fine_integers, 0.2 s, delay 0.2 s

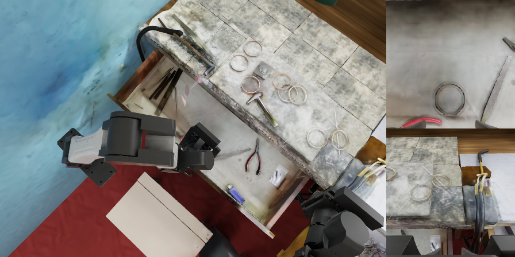R 359 -266 70, 82 1 -57, 1 -100 -1, 31. L 276 82 -155, 69 0 -72, -1 -100 -1, 74. Camera 149 -7 755, 18 17 -97, 68 -74 -1
35950,-26581,6984,-27754,-42,-14457,3088,27610,8194,-15507,-29057,261,-11722,7391

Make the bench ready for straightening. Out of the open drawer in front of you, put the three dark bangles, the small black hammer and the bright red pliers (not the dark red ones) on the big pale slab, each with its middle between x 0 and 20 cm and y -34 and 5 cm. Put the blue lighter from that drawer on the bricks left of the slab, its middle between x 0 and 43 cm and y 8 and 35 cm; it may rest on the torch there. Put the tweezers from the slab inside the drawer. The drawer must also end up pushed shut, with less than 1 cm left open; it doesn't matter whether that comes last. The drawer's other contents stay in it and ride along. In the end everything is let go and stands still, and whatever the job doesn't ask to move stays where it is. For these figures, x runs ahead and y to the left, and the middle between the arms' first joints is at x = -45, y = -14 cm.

35941,-26579,6981,-27738,-39,-14482,3064,28014,8067,-15413,-28914,38,-11877,7362
